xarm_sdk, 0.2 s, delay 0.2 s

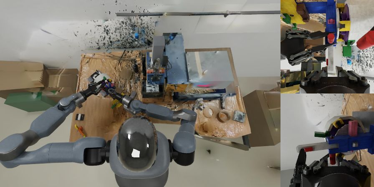R 443 265 203, 52 84 -12, -15 -5 -99, 22. L 465 240 271, 67 -70 -26, 73 69 1, 21. Camera -16 -15 1283, 36 1 -93, -1 -100 -1
right.set_servo_cartesian([442.9, 265.0, 203.0, -96.9, 5.9, -32.5])
right.set_gripper_position(179)
left.set_servo_cartesian([464.9, 240.2, 271.0, 177.2, 75.0, 130.7])
left.set_gripper_position(174)

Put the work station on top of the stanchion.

right.set_servo_cartesian([432.1, 248.3, 205.0, -96.9, 5.9, -32.3])
right.set_gripper_position(173)
left.set_servo_cartesian([452.6, 259.8, 276.9, 180.8, 73.9, 135.8])
left.set_gripper_position(177)
